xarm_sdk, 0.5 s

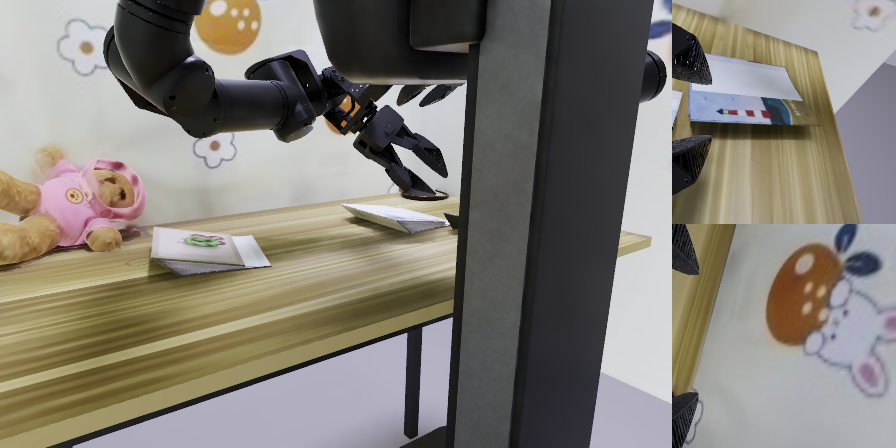R 381 -323 226, 78 25 -57, 29 -96 -3, 92. L 141 -187 97, -47 -61 -64, -19 78 -60, 43. Camera -481 440 240, 81 -53 -24, -55 -83 0
right.set_servo_cartesian([380.6, -323.4, 225.8, -177.3, -55.1, 14.4])
right.set_gripper_position(850)
left.set_servo_cartesian([140.7, -187.4, 97.1, -136.8, -28.5, 169.5])
left.set_gripper_position(397)

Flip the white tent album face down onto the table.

left.set_servo_cartesian([209.3, -130.3, 88.3, -133.0, -17.3, 170.5])
left.set_gripper_position(323)
